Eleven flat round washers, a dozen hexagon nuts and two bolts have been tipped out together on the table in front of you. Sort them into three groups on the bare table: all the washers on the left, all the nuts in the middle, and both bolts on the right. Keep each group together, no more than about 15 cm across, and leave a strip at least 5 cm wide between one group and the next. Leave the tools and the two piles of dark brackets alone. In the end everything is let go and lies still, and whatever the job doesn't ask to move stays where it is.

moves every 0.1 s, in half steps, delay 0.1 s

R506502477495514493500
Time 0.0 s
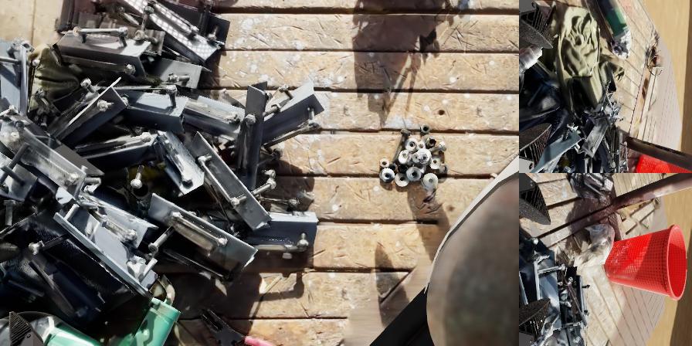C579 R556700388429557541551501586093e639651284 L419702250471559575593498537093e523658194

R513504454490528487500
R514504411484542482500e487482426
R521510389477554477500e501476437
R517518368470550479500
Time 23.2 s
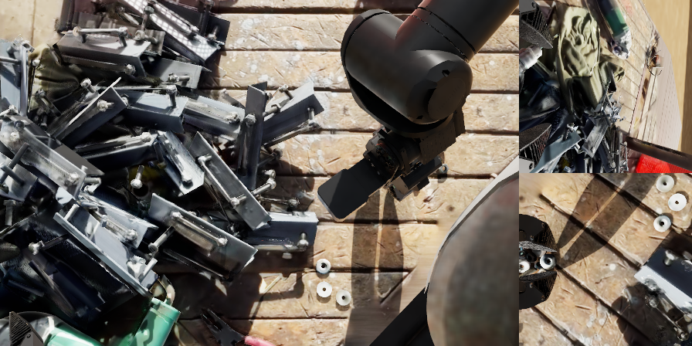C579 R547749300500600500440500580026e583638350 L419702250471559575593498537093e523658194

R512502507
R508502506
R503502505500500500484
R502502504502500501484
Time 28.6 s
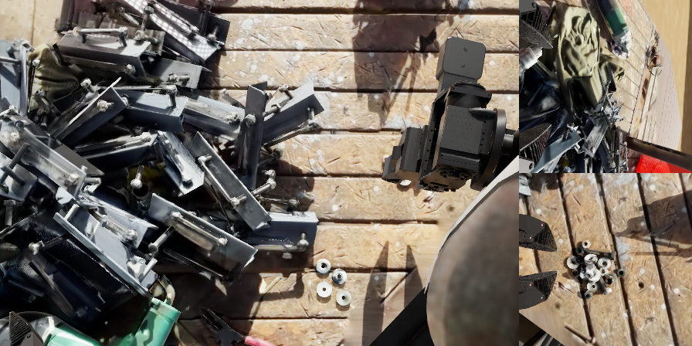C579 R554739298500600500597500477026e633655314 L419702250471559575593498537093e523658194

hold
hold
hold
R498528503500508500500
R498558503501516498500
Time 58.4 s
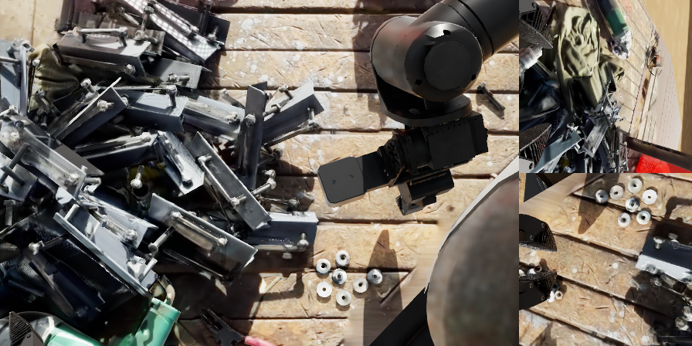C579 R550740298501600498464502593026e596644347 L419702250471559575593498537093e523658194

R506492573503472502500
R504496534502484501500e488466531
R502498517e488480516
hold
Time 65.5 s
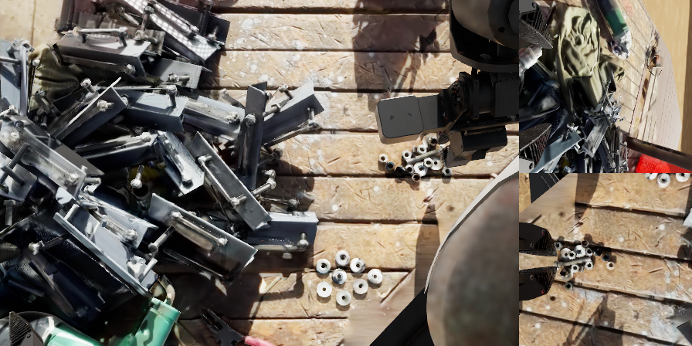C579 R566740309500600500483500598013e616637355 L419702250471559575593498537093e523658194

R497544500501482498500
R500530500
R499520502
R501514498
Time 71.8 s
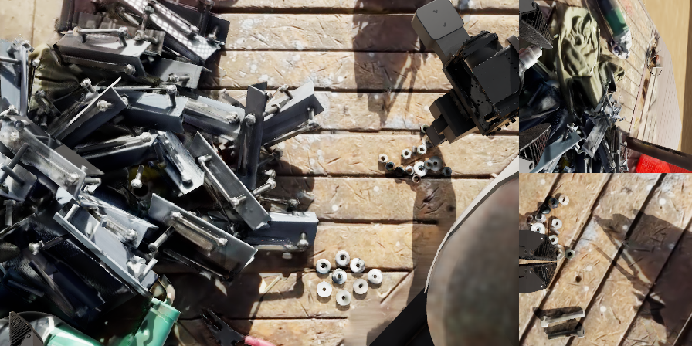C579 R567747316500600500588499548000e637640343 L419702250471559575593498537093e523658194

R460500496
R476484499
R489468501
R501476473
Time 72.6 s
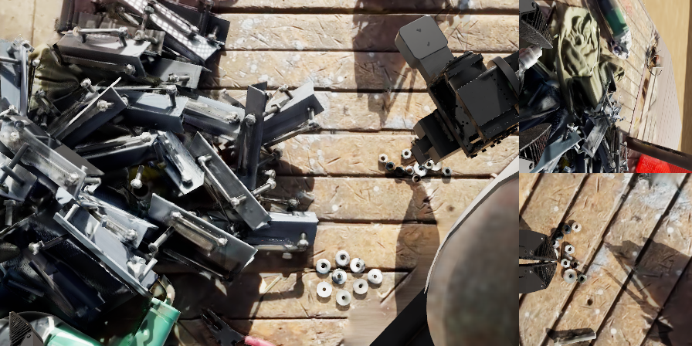C579 R562745308500600500588500548000e634644340 L419702250471559575593498537093e523658194

R513512474
R516504464
R514500463e513508477
R509484476e514502486
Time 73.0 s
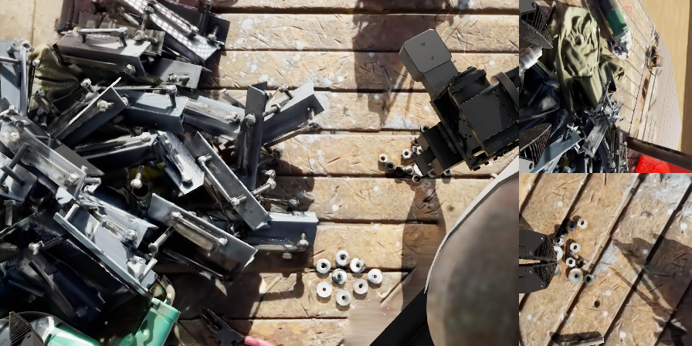C579 R564748305500600501588499548000e634645338 L419702250471559575593498537093e523658194

R503468487
R502456507500498500527
R507452513500496500527
R507470521500496500523
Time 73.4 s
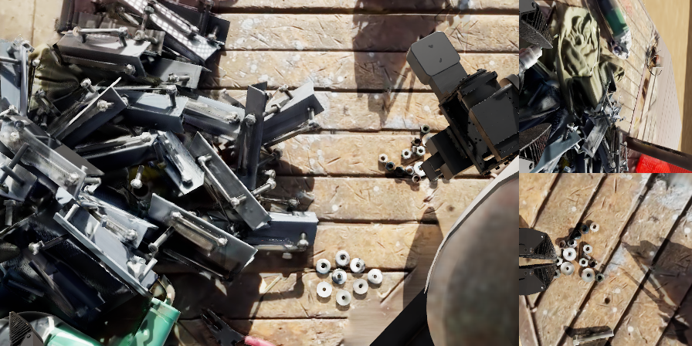C579 R565741303501600500587499549011e637644338 L419702250471559575593498537093e523658194

R507490521499496502509
R504500514
R502500507
hold
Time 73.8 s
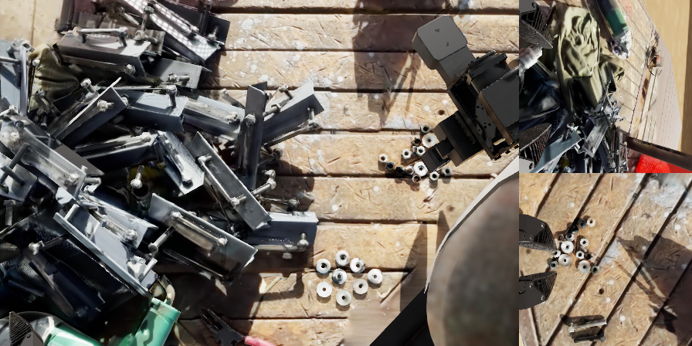C579 R567739306500600500586500551026e639641340 L419702250471559575593498537093e523658194

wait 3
R499508504500516500500
R499518507500532500500
R503524505500538500500
R506526502498538499500
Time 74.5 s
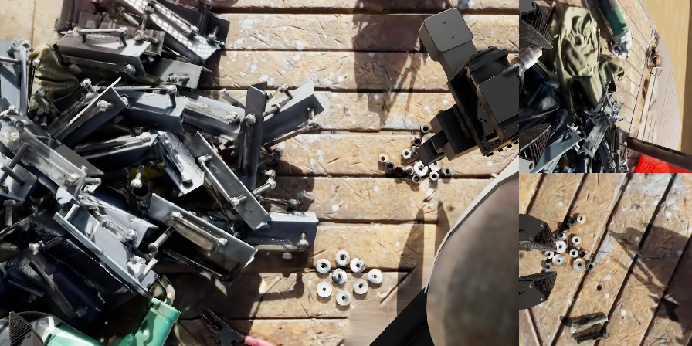C579 R566741308500600500593500538027e640642338 L419702250471559575593498537093e523658194

R503526500498538499500
R504524495498538499500
R503524492498522499500
R503526492
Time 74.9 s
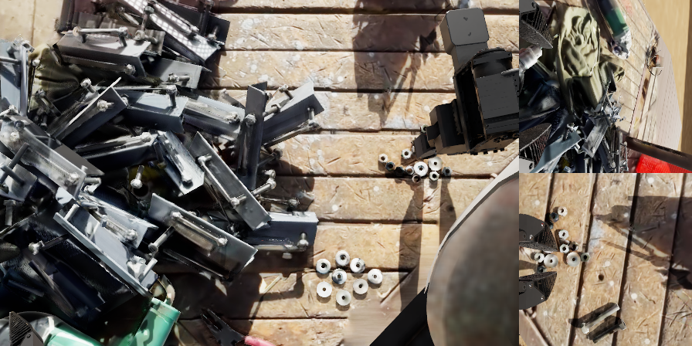C579 R566746309500600500599500513027e641644333 L419702250471559575593498537093e523658194

R502520497
R502512497
R500506490
R501504483
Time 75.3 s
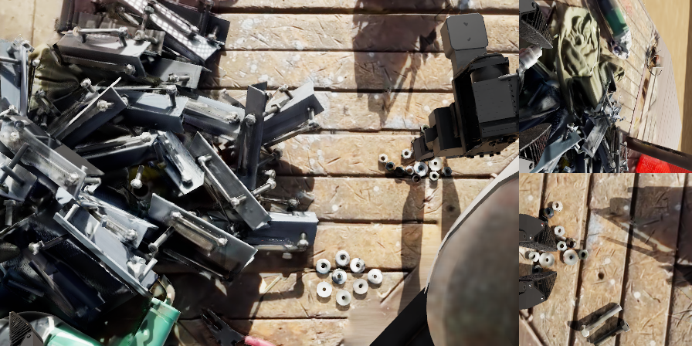C579 R566749309500600500599500511027e640645331 L419702250471559575593498537093e523658194

R504504482
R506504487
R503502492500500500483
R502502494500500500483
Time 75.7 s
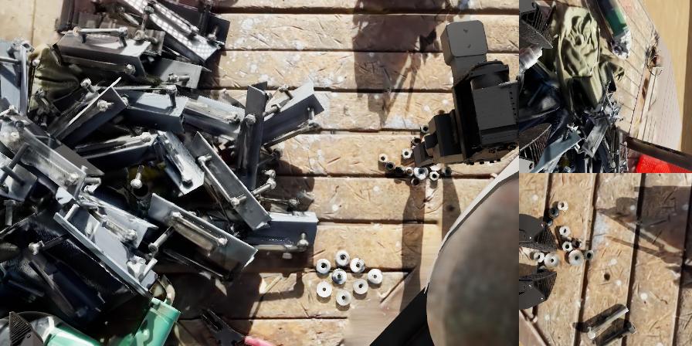C579 R566749307500600500599500512025e640646330 L419702250471559575593498537093e523658194

R502502494500500500487
R502502494500500500490
R501502496500500500490
R501500496500500500490
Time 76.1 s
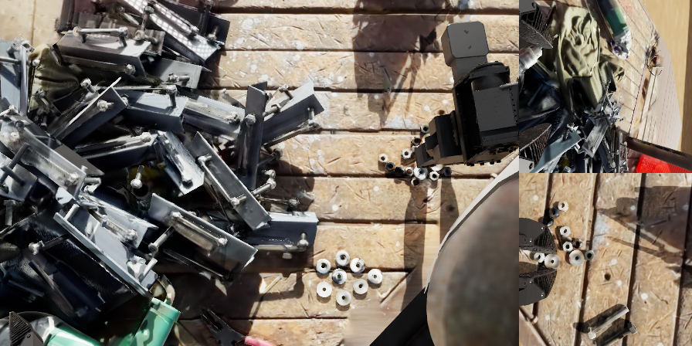C579 R566749306500600500599500511020e640646330 L419702250471559575593498537093e523658194

R502488497
R502476497
R500450503
R499434504
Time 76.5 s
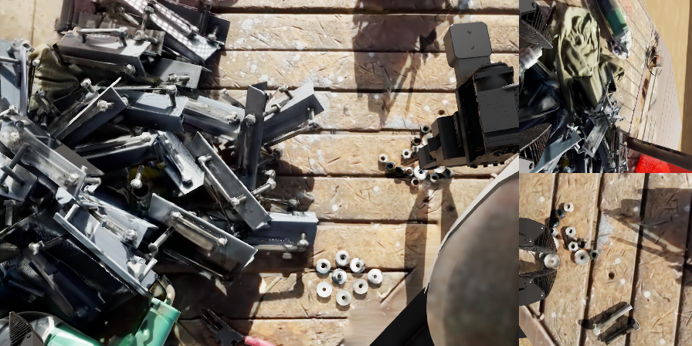C579 R567746305500600499599500512020e641645330 L419702250471559575593498537093e523658194

R495454506
R495484503
R499498504
R499498504
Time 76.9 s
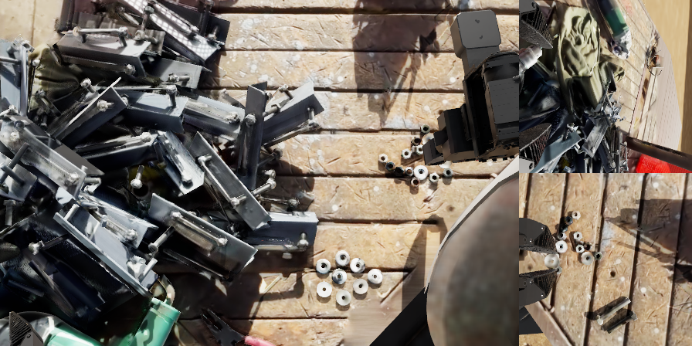C579 R567739305500600500599500512020e643644332 L419702250471559575593498537093e523658194

R499498504
R499498504
R499500504
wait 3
R481502488501490498490
R464502474501482498490
R428506449499470502490
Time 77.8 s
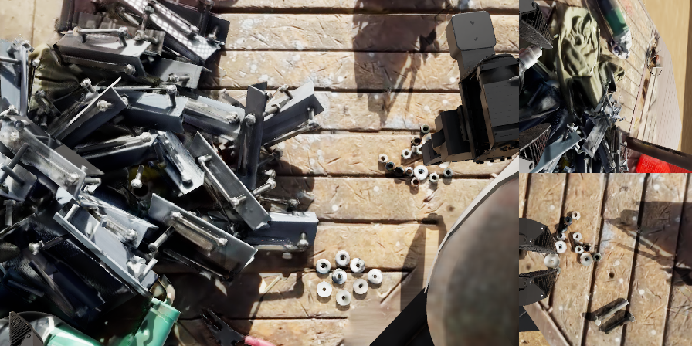C579 R565739305501600501599499516020e640645331 L419702250471559575593498537093e523658194

R413514436499462502490
R402510431499458502490
R404506435500458500490
R402502433500458503490
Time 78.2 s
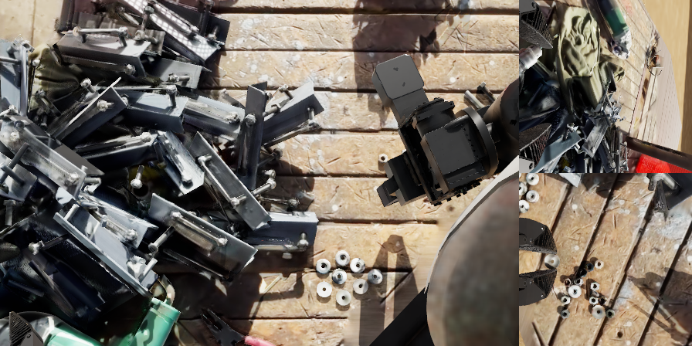C579 R549741292501600500591499541020e624653328 L419702250471559575593498537093e523658194

R402500433500458503490
R427516448500466500490
R443532463500476500490
R475538483501488498490
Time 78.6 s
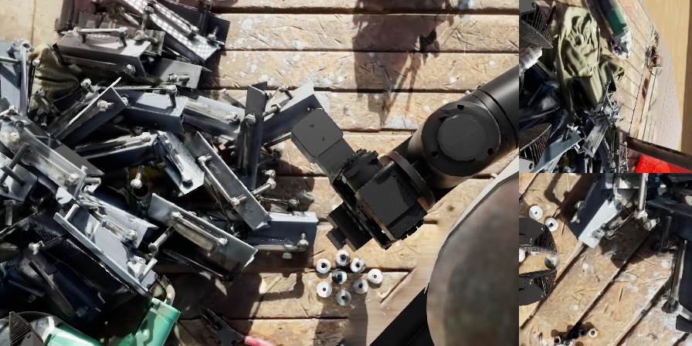C579 R533744280500600500577500563020e605658324 L419702250471559575593498537093e523658194

R491530493
R501520498500500500514
R500508497500500500506
R498502496
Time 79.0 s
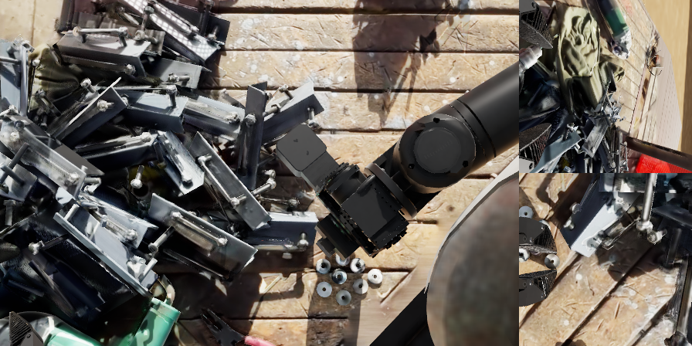C579 R531749279500600501576499566024e601658322 L419702250471559575593498537093e523658194

R498500496
R498500496
R498500496
R500498497
R500498497
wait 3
R500482500
R500464500
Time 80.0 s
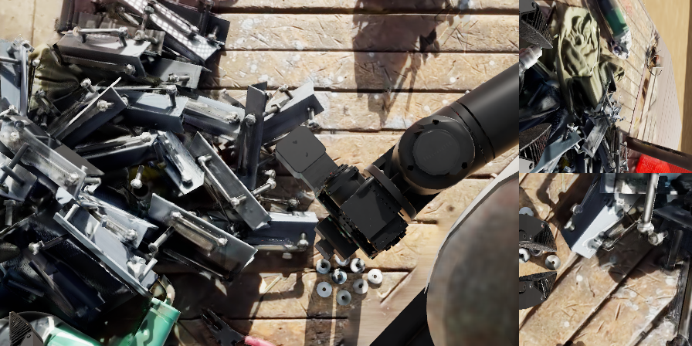C579 R531748279501600501575499566026e601658322 L419702250471559575593498537093e523658194

R516460518499490502500
R533466539499482502500
R561484571500472500500
R576494585500464500500
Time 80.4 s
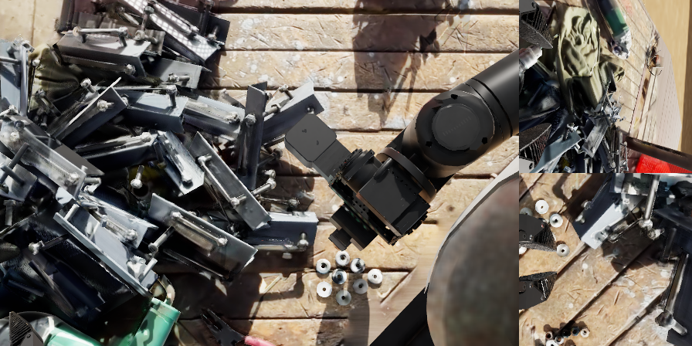C579 R536742283500600499568500573026e606655329 L419702250471559575593498537093e523658194

R587498599503460500500
R585494595502458501500
R585488595500460500500
R586484598503460500500
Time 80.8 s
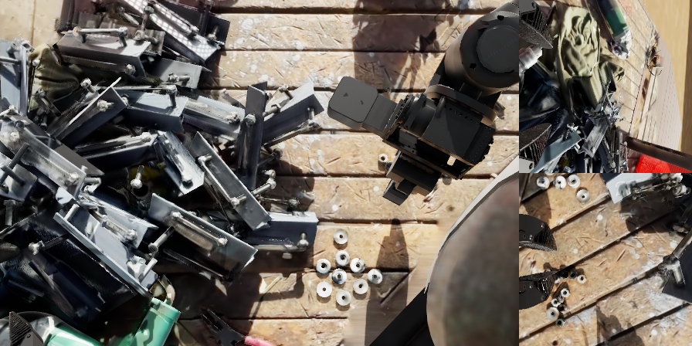C579 R553741300500600499544501590026e616645346 L419702250471559575593498537093e523658194

R565486579503468500500
R548492556503478500500
R520496526502490501500
R508498509
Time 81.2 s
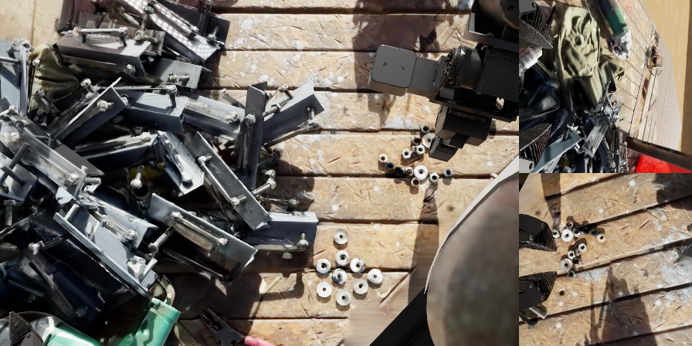C579 R565739314500600500525500597026e624635355 L419702250471559575593498537093e523658194

hold
hold
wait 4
R500528500500508500500
R500558500500516500500
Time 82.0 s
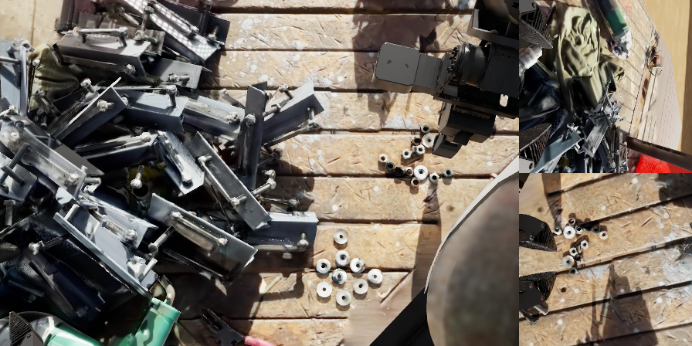C579 R565739315500600500526500597026e624635355 L419702250471559575593498537093e523658194

R507554495498510499500
R506536492
R501518496
R500512497
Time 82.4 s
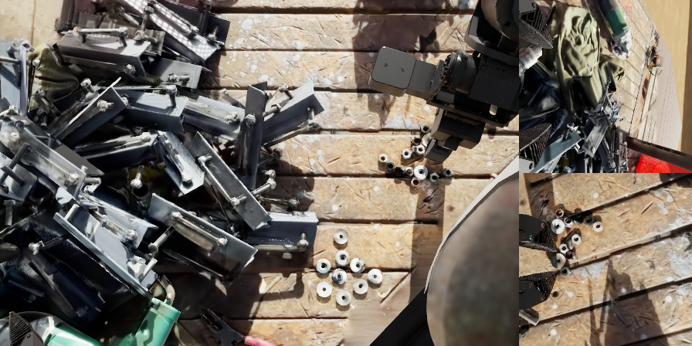C579 R565748315500600500531500595026e624637353 L419702250471559575593498537093e523658194

R497506498
R493504499
R493502499
R492502501
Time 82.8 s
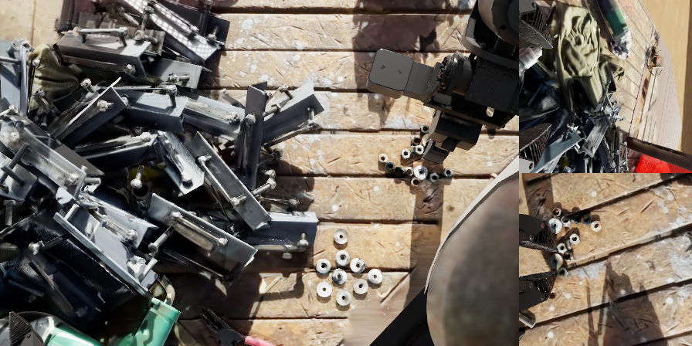C579 R565749315500600500531500595026e623638352 L419702250471559575593498537093e523658194

R494500501500500500484
R496500499500502500484
R496500499500502500487
R498500499500500500490
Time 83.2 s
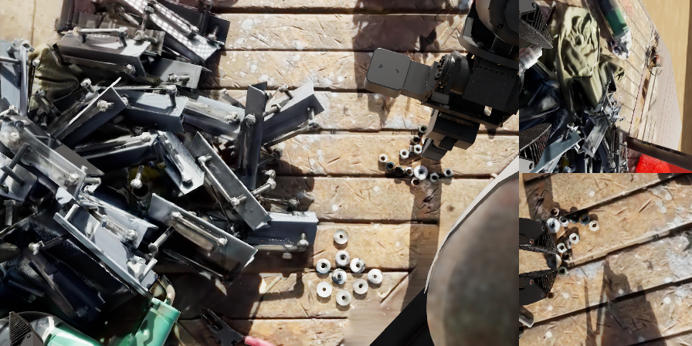C579 R564749315500600500531500595020e622638352 L419702250471559575593498537093e523658194

R498500499500500500490
R498500499500500500490
R498486499
R501474498
R500450500
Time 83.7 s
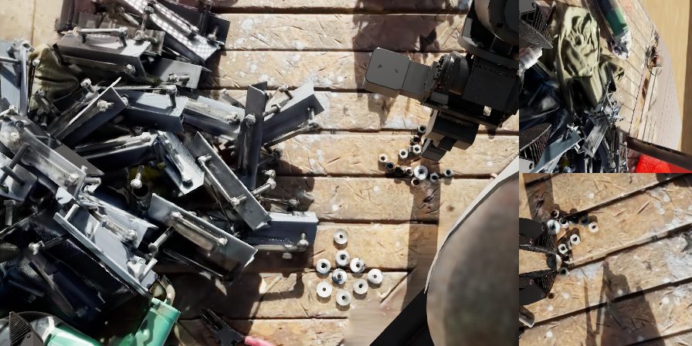C579 R564748315500600500531500595020e622638353 L419702250471559575593498537093e523658194

R499434504
R496456505
R498484503
hold
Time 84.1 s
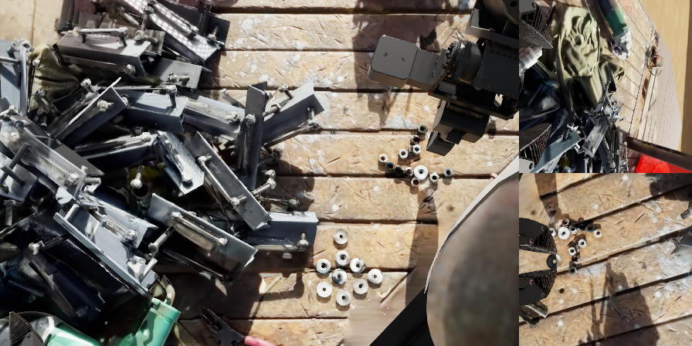C579 R564739315500600500531500595020e624635354 L419702250471559575593498537093e523658194

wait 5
R486502482500496500490
R472504461500492500490
R448508424497484500490
R436514407498480499490
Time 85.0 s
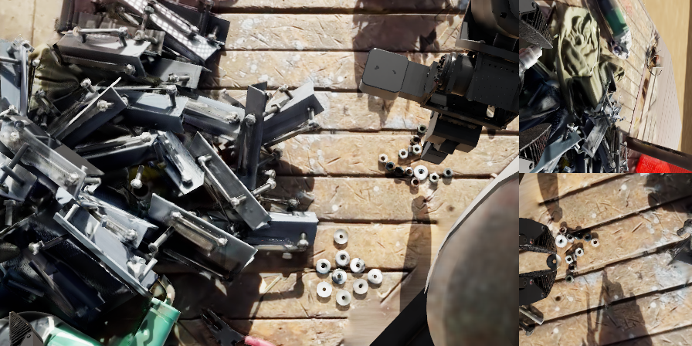C579 R560739310500600501527499596020e620638352 L419702250471559575593498537093e523658194

R426512396497478500490
R430508399499478502490
R431504400500480500490e412542434
R431502397500480500490e409536428
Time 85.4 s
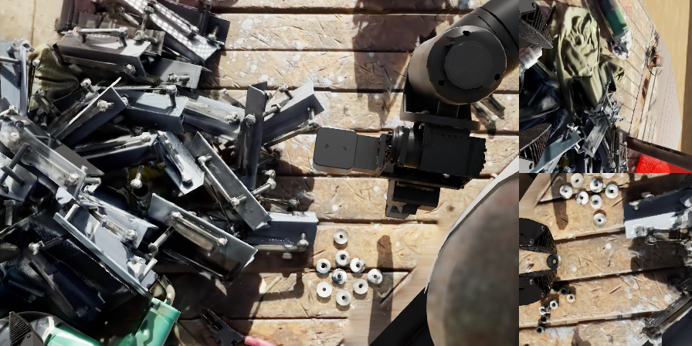C579 R547741291500600500513500599020e602648343 L419702250471559575593498537093e523658194

R446518417498484499490
R462536442498488499490
R482540478502494501490
R493530492
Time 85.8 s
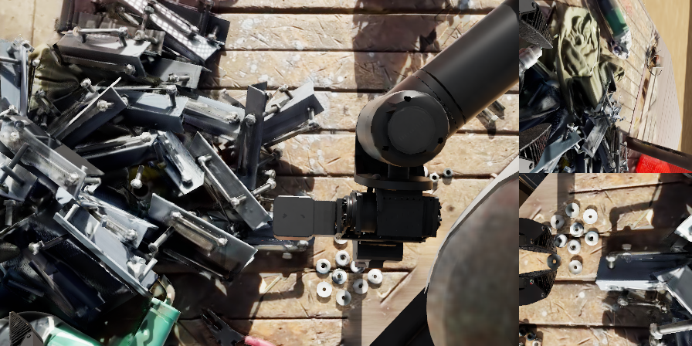C579 R537745276500600500503500600020e589652332 L419702250471559575593498537093e523658194

R503520500501500498514
R501510496500500497506
R499504494
R501502496
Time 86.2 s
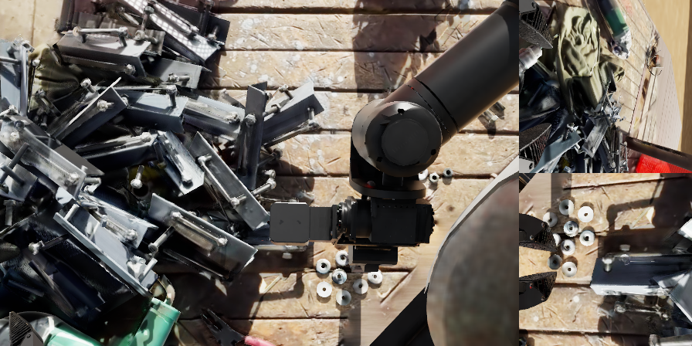C579 R536749276501600500502500600027e587653330 L419702250471559575593498537093e523658194

hold
hold
R500482497
R500464497
R514460518500494503500
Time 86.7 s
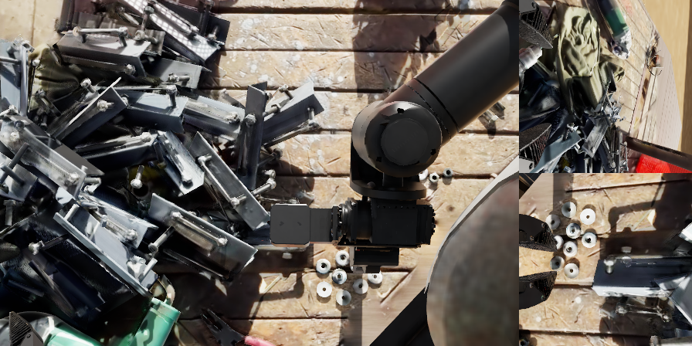C579 R537746275501600500502500600026e588652331 L419702250471559575593498537093e523658194

R530466539500488503500
R557480570500482500500
R572490587500476500500
R580492601503474500500
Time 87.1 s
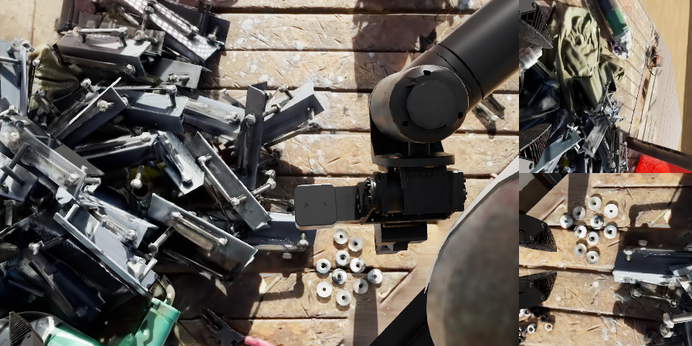C579 R545741284500600499491501600026e594649340 L419702250471559575593498537093e523658194

R580484596502472501500
R559486574502478501500
R542492556502486501500
R520496526502492501500e525490510
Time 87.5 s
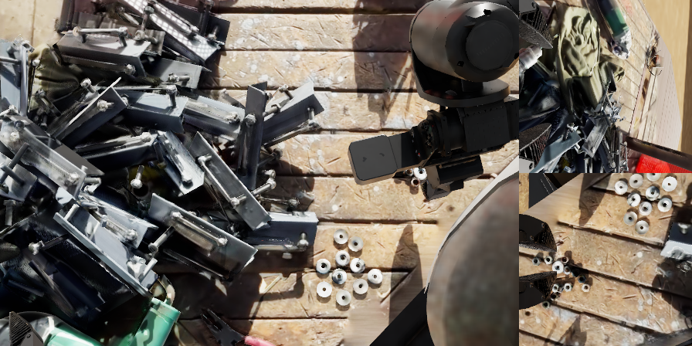C579 R559739301500600500475501597026e605641352 L419702250471559575593498537093e523658194

R509500512e513500500
hold
hold
hold
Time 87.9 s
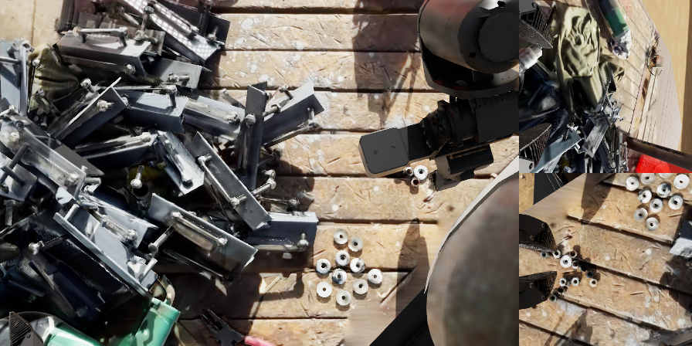C579 R561739303500600500472500596026e607640353 L419702250471559575593498537093e523658194

hold
R498528499499494502500
R500556500499486502500
R506542499500488497500
R506524499
R499520502
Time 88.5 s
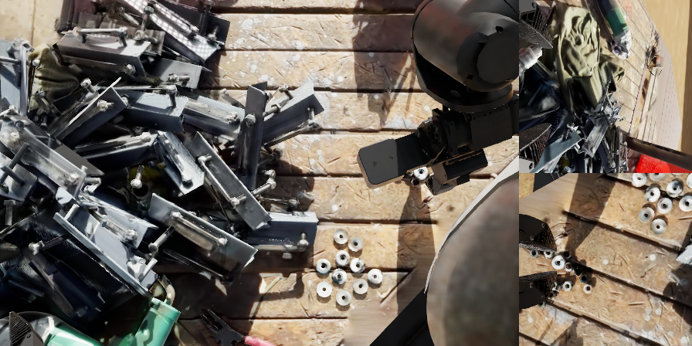C579 R561746303500600500466500594026e605641352 L419702250471559575593498537093e523658194

R502518501
R503512500
R503506500500500500484
R503504500500500500484
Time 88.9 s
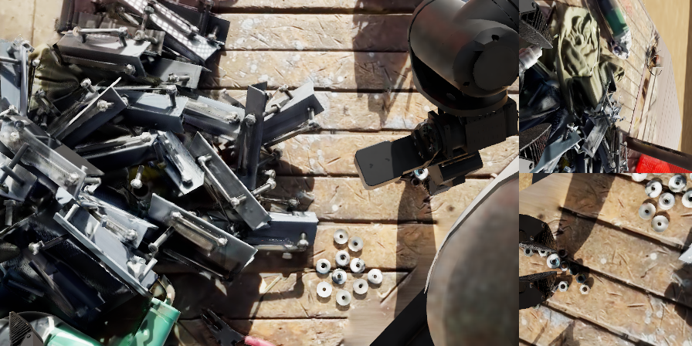C579 R561749303500600500466500594024e605642351 L419702250471559575593498537093e523658194

R503502500500500500487
R503502500500500500490
R503502500500500500490
R503502500500500500490
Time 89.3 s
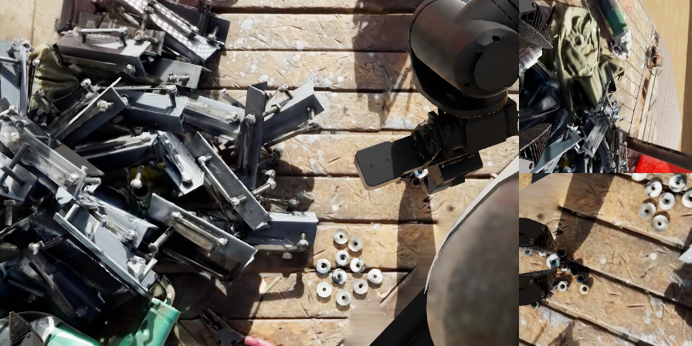C579 R561749303500600500466500594020e605642351 L419702250471559575593498537093e523658194

R503488500
R503476500
R500452500
R498434503
R493454505
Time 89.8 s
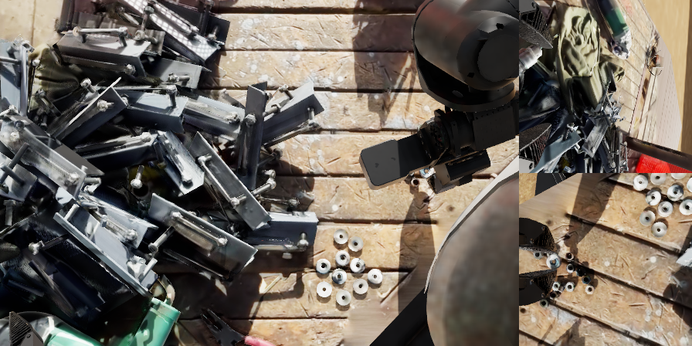C579 R562742302500600500466500594020e606641352 L419702250471559575593498537093e523658194

R495484503
hold
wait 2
R489500481500512500490
R475502460500524500490
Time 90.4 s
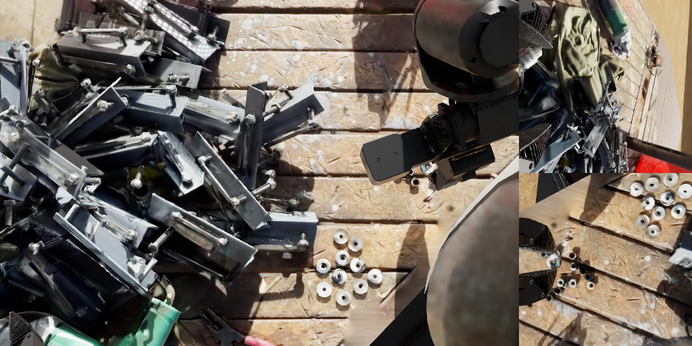C579 R560739302500600500467500594020e606641352 L419702250471559575593498537093e523658194

R459510422498540499490
R447516402498552499490
R445514388497554498490
R448508388497554498490
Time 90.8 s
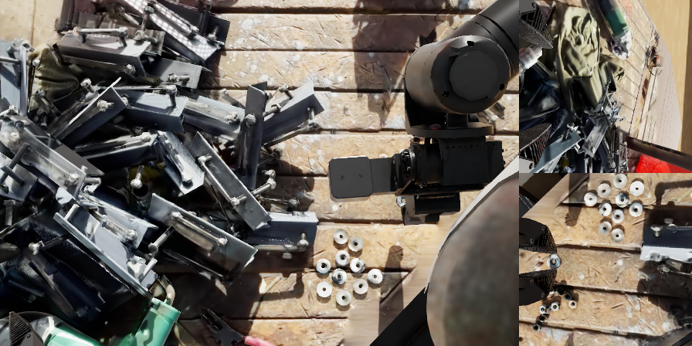C579 R551740288500600501497499600020e603649342 L419702250471559575593498537093e523658194

R461520411497542500490
R475536432497530500490
R488540470498516499490
R496530486
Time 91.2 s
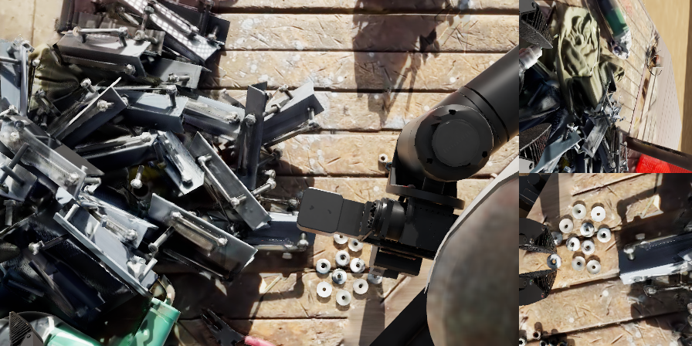C579 R543745273500600500524500597020e601656328 L419702250471559575593498537093e523658194

R500520503501500498514
R501510498501500498506
R500504497
hold
